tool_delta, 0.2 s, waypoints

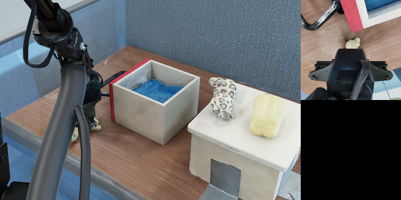R -124 433 532, 1 100 1, 55 1 -83, 15. Camera 449, 0 58 81, 100 0 0

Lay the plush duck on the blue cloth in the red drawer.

R501499480499499500485
